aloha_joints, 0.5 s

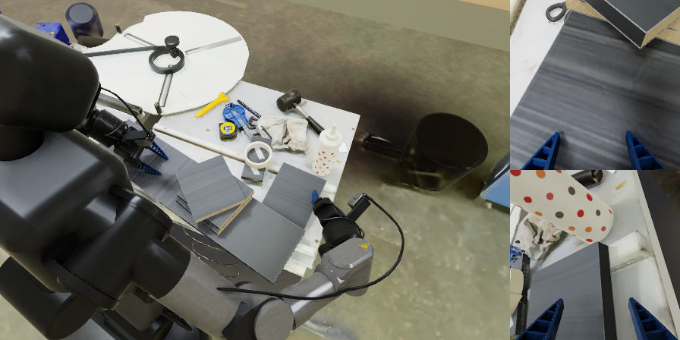R joints -12 -50 -7 -58 67 -61 51, 445 -387 47, 66 57 -49, 11 -72 -68, 55. L joints 3 38 -14 -128 -117 -66 -47, 271 85 52, 25 -68 -69, -94 -34 0, 53. Camera -38 -477 926, 44 30 -85, 56 -83 0
[0.057, 0.661, -0.246, -2.239, -2.040, -1.160, -0.822, 0.53, -0.212, -0.874, -0.126, -1.012, 1.167, -1.065, 0.888, 0.54]

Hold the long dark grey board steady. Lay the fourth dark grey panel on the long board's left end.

[0.058, 0.664, -0.251, -2.230, -2.047, -1.165, -0.823, 0.52, -0.262, -0.829, -0.067, -0.995, 1.216, -1.046, 0.855, 0.55]
